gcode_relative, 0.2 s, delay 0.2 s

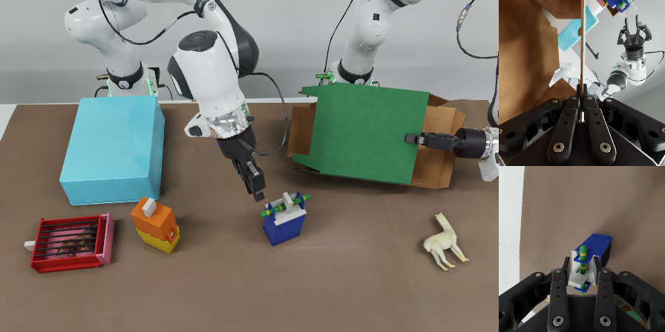R 622 12 201, 33 29 -90, -84 -35 -42, 35. L 468 408 190, -19 -98 -5, 74 -17 65, 4. Camera 1052 -30 889, -59 4 -81, 4 100 2

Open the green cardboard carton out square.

T1 G91 G1 X0.0 Y0.0 Z0.0 A0.0 B0.0 C0.0 S34.4
T2 G91 G1 X-6.1 Y0.6 Z-8.7 A-0.6 B-4.9 C0.1 S0.3
